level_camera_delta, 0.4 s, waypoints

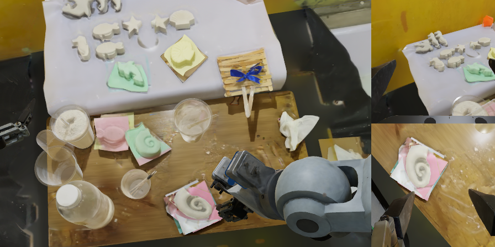R 73 769 130, -29 94 18, 53 0 85, 66. L -341 636 297, 25 27 93, 96 2 -26, 101. Camera 910, -1 94 34, 100 1 0

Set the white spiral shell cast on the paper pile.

R534472507501501500501
